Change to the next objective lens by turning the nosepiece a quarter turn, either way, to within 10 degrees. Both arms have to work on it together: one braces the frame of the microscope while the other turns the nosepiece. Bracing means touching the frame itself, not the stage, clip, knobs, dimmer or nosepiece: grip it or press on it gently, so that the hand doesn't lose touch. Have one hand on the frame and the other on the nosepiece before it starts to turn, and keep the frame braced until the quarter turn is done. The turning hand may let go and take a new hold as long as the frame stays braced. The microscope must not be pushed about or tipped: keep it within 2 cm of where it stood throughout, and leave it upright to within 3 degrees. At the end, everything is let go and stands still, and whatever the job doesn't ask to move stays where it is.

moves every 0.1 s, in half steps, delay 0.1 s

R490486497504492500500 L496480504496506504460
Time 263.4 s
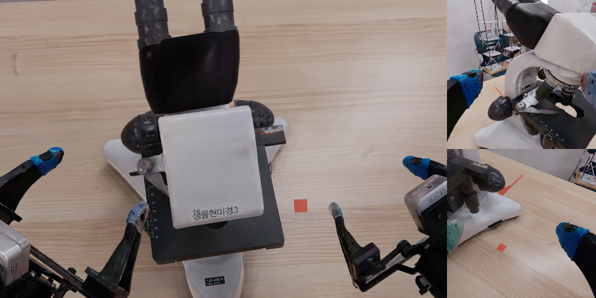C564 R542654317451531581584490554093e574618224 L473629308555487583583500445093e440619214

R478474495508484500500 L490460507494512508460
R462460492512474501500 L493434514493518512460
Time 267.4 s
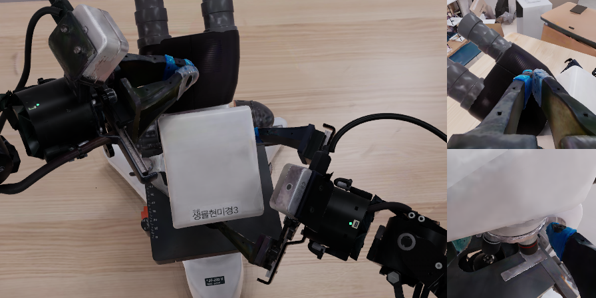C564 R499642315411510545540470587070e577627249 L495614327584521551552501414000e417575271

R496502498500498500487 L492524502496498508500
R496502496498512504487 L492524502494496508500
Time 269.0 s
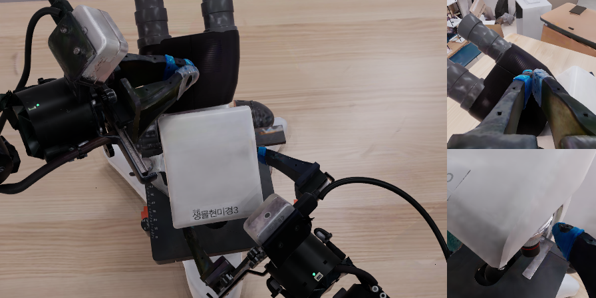C564 R498643314428503569567480571085e569630237 L495614327584520550551501414000e417575271

R506494506507462484500 L492524502495498510500
R506496508505466486500 L492524502495496510500
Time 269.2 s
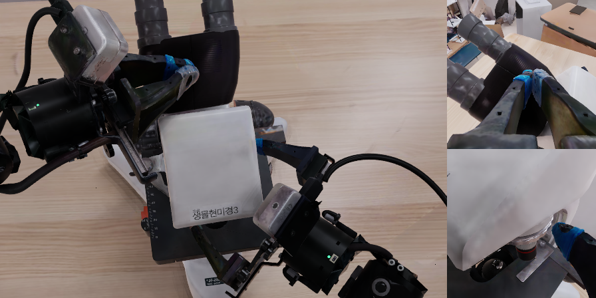C564 R498642314419506559556476579085e573629241 L495614327584520550551501414000e417575271

R506498508503468486500 L492524502494496508500
R506498506504482492466 L492524502494498508500
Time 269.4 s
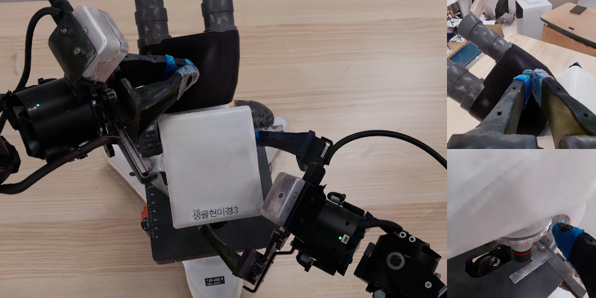C564 R498642314413509548544473586085e576628246 L495614327584520551552501414000e417575271

R506498506504496496466 L492524502496498508500
R500498500500500500479 L492524502496498508500
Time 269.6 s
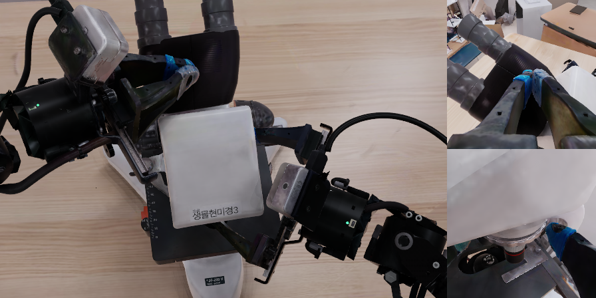C564 R499642315411511545540471587070e577628249 L495614327584520550551501414000e417575271

R500500498500500500486 L492524502494496508500
R500500496500512506486e501498488 L492524502494496508500
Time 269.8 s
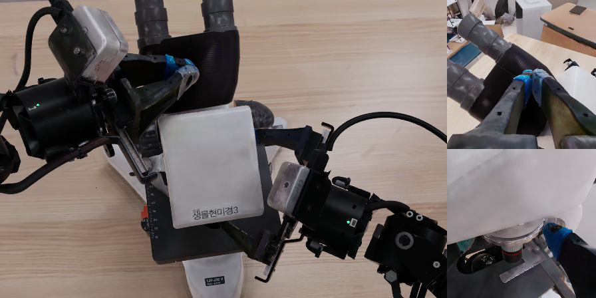C564 R499642315411510545540470587067e577628249 L495614327584520550551501414000e417575271

R498500496497524510486e492502469 L492524502495498510500
R498500496497534512490 L492524502495498510500
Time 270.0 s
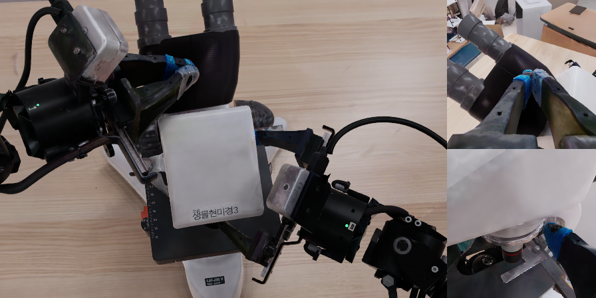C564 R499642315413509549545472585067e576628248 L495614327584520550551501414000e417575271

R496500494497538514490 L492524502495496510500
R498500496497540516490 L492524502494496508500
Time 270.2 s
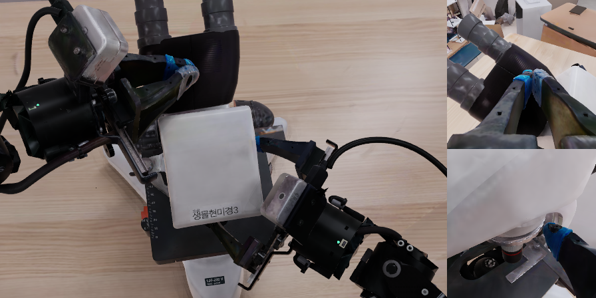C564 R499642315420505559556474579067e574628243 L495614327584520550551501414000e417575271

R496500496497540516490 L492524502494498508500
R496500496495536514490 L492524502496498508500
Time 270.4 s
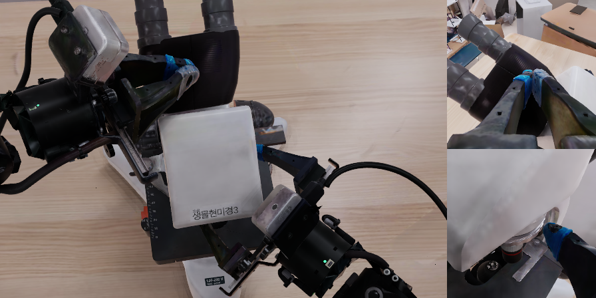C564 R499642315428502570568478570067e570629238 L495614327584520551551501414000e417575271

R496500496495532512490 L492524502495498510500
R496500496498518508520 L492524502494496508500
